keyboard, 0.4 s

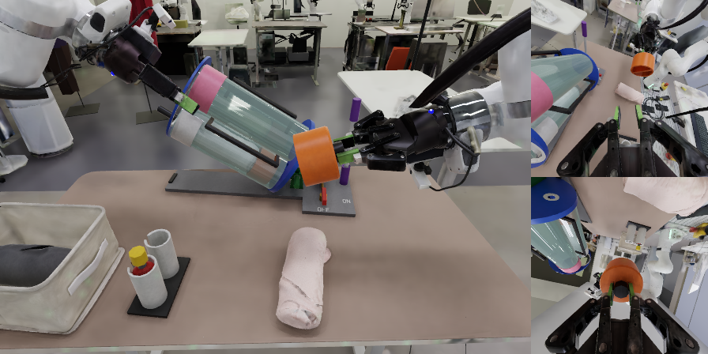R 133 263 464, -96 30 3, 4 23 -97, 33. L -148 211 552, 79 59 -17, 14 -45 -88, 34. Camera 568, -1 57 82, 100 2 0

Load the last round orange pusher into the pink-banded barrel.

R> a41 r15 s1 k2 e4 j9 x32 L> d14 f7 s15 k7 q3 l6
